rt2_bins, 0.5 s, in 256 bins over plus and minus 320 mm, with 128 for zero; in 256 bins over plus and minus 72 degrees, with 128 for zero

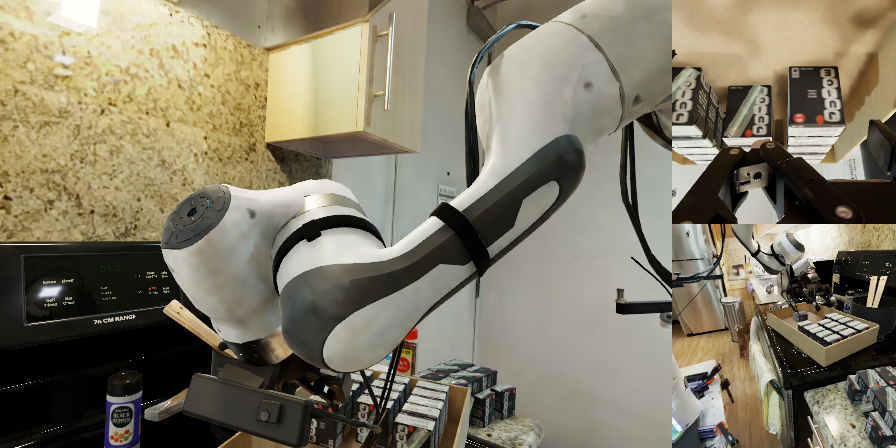R 604 47 87, 5 -71 -70, 100 7 0, 64. Camera 330 532 325, 46 -89 0, -89 -46 5

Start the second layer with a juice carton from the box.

0 128 122 120 128 128 128 71
